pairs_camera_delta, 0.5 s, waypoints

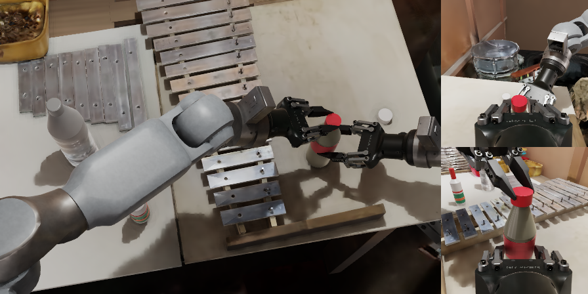R 219 -10 1148, -82 -6 57, 31 -88 36, 52. L 214 -51 1048, 83 -6 56, 31 88 -36, 29. Camera 1153, 0 -37 -93

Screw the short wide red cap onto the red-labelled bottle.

R: position x=-2 y=-3 z=+1 rotation rx=+0.5 ry=-8.2 rz=-19.8 grip=-41 | L: position x=-4 y=+1 z=+8 rotation rx=+0.1 ry=+5.1 rz=+15.2 grip=-29
